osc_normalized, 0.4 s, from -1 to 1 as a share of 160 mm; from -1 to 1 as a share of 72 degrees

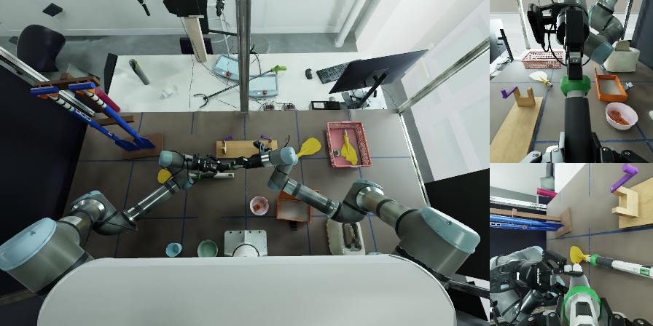R 471 48 284, 2 86 -51, -1 -51 -86, 50. L 470 130 241, -2 -85 -52, -100 2 1, 37. Camera 152 -4 1276, 32 0 -95, -2 -100 -1

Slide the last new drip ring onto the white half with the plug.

[0.000, 0.002, -0.002, 0.000, 0.000, 0.000, -0.59, 0.000, 0.000, 0.000, 0.000, 0.000, 0.000, 1.00]
